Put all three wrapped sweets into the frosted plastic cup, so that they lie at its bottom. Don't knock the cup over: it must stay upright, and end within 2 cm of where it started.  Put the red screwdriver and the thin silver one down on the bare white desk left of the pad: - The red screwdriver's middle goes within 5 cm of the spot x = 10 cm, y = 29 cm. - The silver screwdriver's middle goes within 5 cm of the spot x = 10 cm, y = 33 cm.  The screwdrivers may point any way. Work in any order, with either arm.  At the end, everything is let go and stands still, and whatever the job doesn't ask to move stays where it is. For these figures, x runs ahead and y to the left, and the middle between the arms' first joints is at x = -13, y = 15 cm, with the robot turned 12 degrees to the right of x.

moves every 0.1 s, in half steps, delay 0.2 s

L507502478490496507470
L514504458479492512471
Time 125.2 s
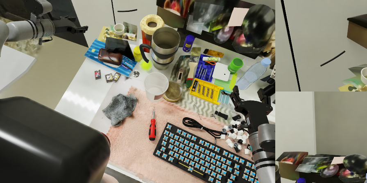C566 R579630310511526596599501488065e526621205 L443658395551557564577503436065e402617290

L524506434471490518481
L528506422465486523500
L533508418464486525500e519486531
L533508418464486525500e517478544
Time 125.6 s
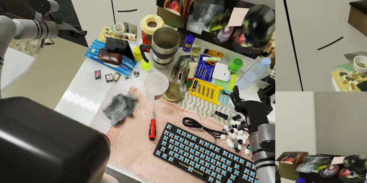C566 R579630310511526596599501488065e526621205 L446659385540572556582499443036e405617291

L522510423465488527500
L524512427464488525500
L529516430470478516500
L529516438477468509500e533484519
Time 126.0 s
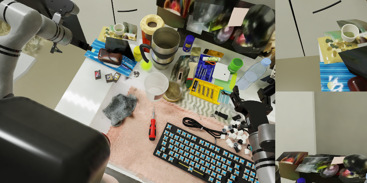C566 R579630310511526596599501488065e526621205 L451661370522589540588499452036e411614297

L525524438479464505500e521488512
L516524447482462506500
L519526447482458503500
L524528444482460503500
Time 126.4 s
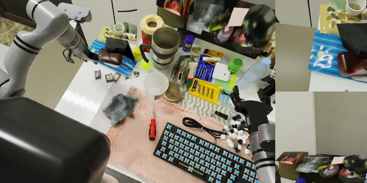C566 R579630310511526596599501488065e526621205 L456666355506597523597499477036e420611302

L518526453485466503500e515494504
L517522461488474501500e503492510
L504510485494488502500
hold
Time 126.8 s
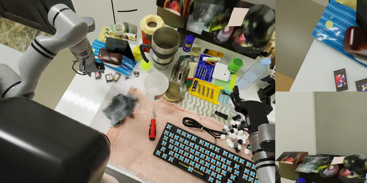C566 R579630310511526596599501488065e526621205 L460672344500599512600500506036e426610300

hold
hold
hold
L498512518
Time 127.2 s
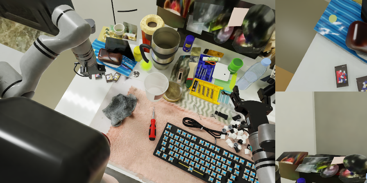C566 R579630310511526596599501488065e526621205 L460673343499599510600500509036e426609302

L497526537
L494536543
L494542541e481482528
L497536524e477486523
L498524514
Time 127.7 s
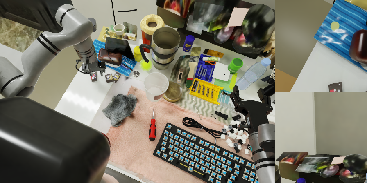C566 R579630310511526596599501488065e526621205 L460679349498599510600501509036e425607304

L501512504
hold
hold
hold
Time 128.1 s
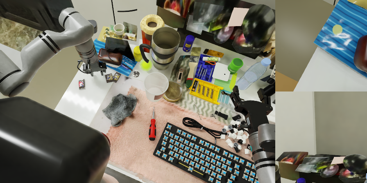C566 R579630310511526596599501488065e526621205 L459683352498599510600501510036e423606307

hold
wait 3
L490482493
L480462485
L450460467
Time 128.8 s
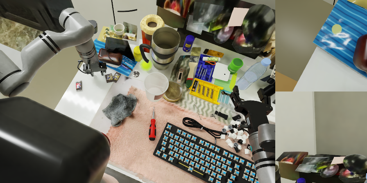C566 R579630310511526596599501488065e526621205 L459682351499599511600500509036e422606306

L428464453e419520486
L421498448e412522476
L422524455
L447534467
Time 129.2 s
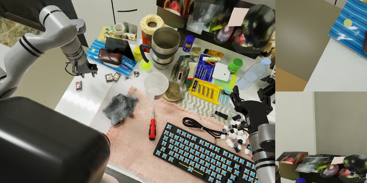C566 R579630310511526596599501488065e526621205 L450675344500599511600500508036e413609304

L470530482
L491516494
L496506498e488498501
Le491496504
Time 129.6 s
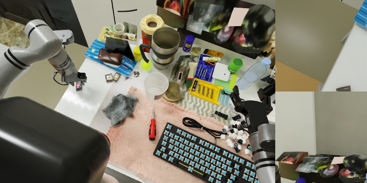C566 R579630310511526596599501488065e526621205 L441680339499599510600500509036e404613298

L497498502
hold
hold
L498506501
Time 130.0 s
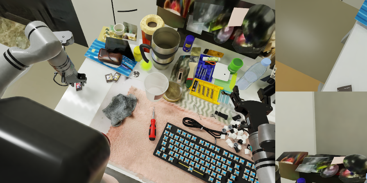C566 R579630310511526596599501488065e526621205 L441681339499599510600500509036e403613299

L498512501
L496510501
L497508500
L497508500
L499510498e488496504
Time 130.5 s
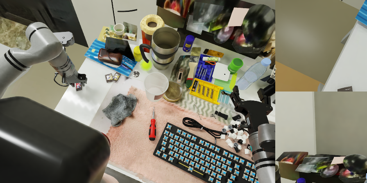C566 R579630310511526596599501488065e526621205 L441682339499599511600500509036e403613298

L499510498e486494505
L494508502
L497508502
L497510500
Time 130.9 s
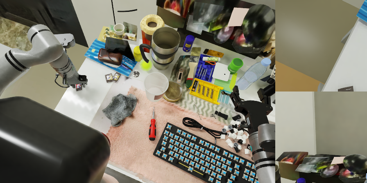C566 R579630310511526596599501488065e526621205 L442684338499599510600500509036e402612299

L497510500
L497510500
L497510500
L499510498
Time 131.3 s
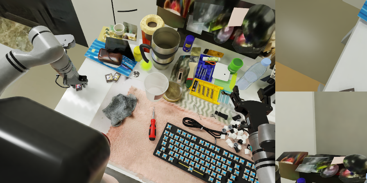C566 R579630310511526596599501488065e526621205 L441685339499599511600500509036e402613299

L500500500
hold
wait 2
L500502500500500500488
L500504500500500500488
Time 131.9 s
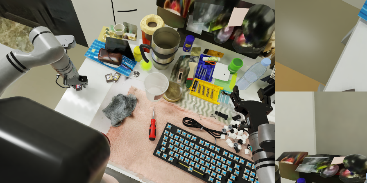C566 R579630310511526596599501488065e526621205 L441686339499599511600500509036e402613299

L500504500500500500468
L500504500500500500474
L499504498500500500486
L499502498500500500486
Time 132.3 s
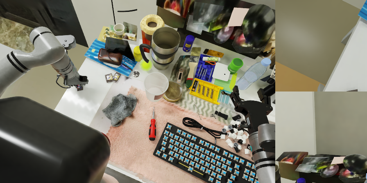C566 R579630310511526596599501488065e526621205 L442686339499599511600500509015e402613298

L499502498500500500487
hold
L506476498500502500490
L513450498500504500490
L552436497501520494490
L582440491500534490490
